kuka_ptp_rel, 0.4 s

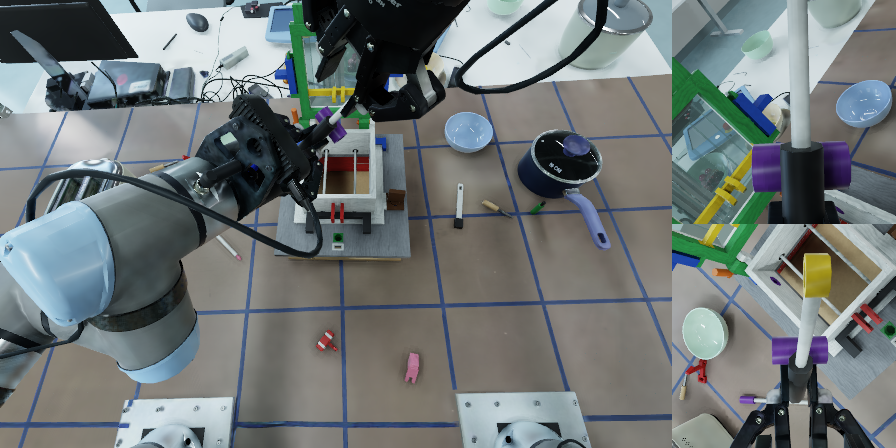R joints 111 -96 68 -89 -81 73, 418 -24 583, 34 31 -89, -69 -57 -46, 36. L joints -107 -76 -119 -15 73 41, 466 17 453, 72 -51 -47, -69 -56 -46, 19. Camera 182 -28 795, 41 4 -91, -2 -100 -6

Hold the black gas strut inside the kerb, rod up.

R: PTP_REL {A1 -0.10, A2 0.82, A3 6.28, A4 -7.39, A5 -0.18, A6 -0.41}
R: GRIP(35.7)
L: GRIP(0.3)
